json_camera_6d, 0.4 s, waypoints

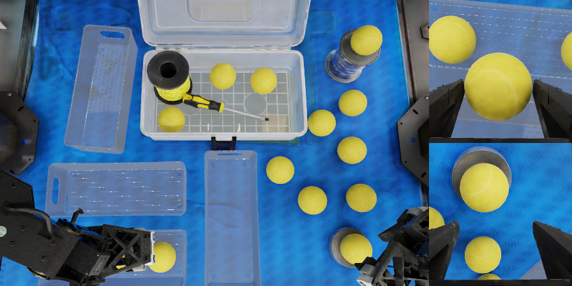R 260 178 533, -13 31 94, -73 61 -30, 61. L -160 182 538, 4 35 94, -100 9 0, 53. Camera 678, 0 -20 -98
{"right": {"position": [0.260, 0.178, 0.533], "rotation": [0.670, 0.728, -0.148, -0.731, 0.611, -0.303], "gripper": 0.061}, "left": {"position": [-0.160, 0.182, 0.538], "rotation": [0.087, 0.931, -0.354, -0.996, 0.094, 0.004], "gripper": 0.053}}

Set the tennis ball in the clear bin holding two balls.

{"right": {"position": [0.270, 0.178, 0.545], "rotation": [0.694, 0.707, -0.141, -0.714, 0.648, -0.267], "gripper": 0.062}, "left": {"position": [-0.175, 0.188, 0.548], "rotation": [0.046, 0.941, -0.336, -0.999, 0.041, -0.023], "gripper": 0.047}}
